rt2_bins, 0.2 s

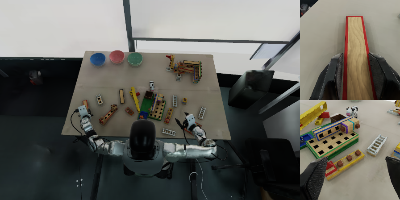R 258 -224 130, 78 55 -30, 58 -81 0, 74. L 320 453 28, 80 35 -48, 40 -92 0, 31. Camera -180 -18 1139, 48 0 -88, 4 -100 2

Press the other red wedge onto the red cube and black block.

0 128 128 128 128 128 128 20 128 128 128 127 128 128 255
